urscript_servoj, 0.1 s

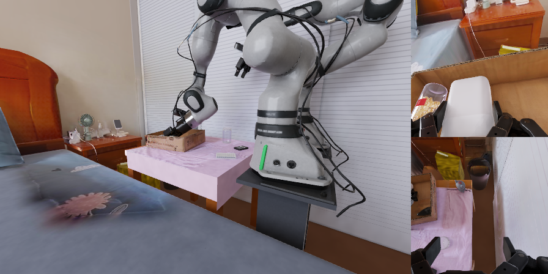R joints -2 -64 -9 -163 -7 128 -5, 350 -276 395, 48 -2 -88, -2 -100 1, 89. L joints -20 33 2 -126 129 141 -146, 613 110 35, 78 28 -56, 17 -96 -23, 68. Camera -120 759 234, 56 -80 -19, -82 -57 0
servoj([-0.0394, -1.1133, -0.1595, -2.8510, -0.1191, 2.2351, -0.0869]) # right
rq_move(0) # right
servoj([-0.3445, 0.5698, 0.0331, -2.2022, 2.2553, 2.4533, -2.5443]) # left
rq_move(60) # left

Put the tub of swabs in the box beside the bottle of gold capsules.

servoj([-0.3488, 0.5305, 0.0301, -2.2244, 2.2282, 2.4612, -2.5162]) # left
rq_move(30) # left
